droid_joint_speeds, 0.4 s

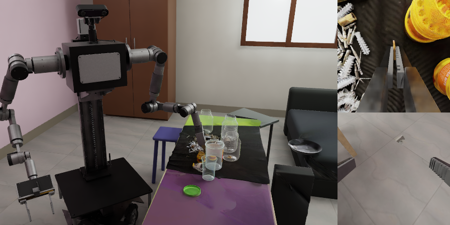R joints 72 -70 -96 -75 24 5 -3, 393 -394 -48, 77 2 -64, 1 -100 -1, 92. L joints -80 -97 78 -111 16 88 -42, 375 543 14, 15 23 -96, 84 -55 0, 4. Torso joints 511. Base. Camera 1653 -445 860, -82 47 -34, 50 87 0

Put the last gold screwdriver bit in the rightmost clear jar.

[0.00, 0.00, 0.00, 0.00, 0.00, 0.00, 0.00, 0.00, -0.05, 0.00, 0.01, -0.24, 0.02, 0.30, 0.06, 1.00, 0.000, 0.000, 0.000, 0.000]
